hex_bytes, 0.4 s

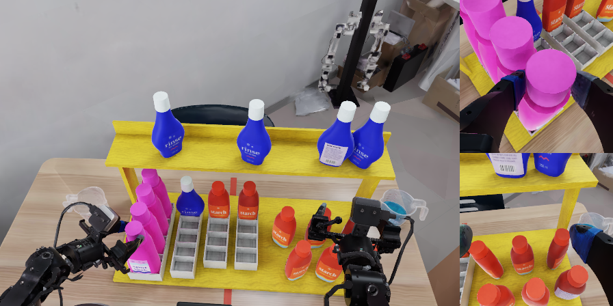R 243 625 384, 15 30 94, 99 0 -16, 90. L -217 717 383, 60 49 63, 73 -1 -68, 40. Camera 940, 0 76 65, 100 0 0

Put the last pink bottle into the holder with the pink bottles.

8008008008008008000008067FF7FC800800800FFF
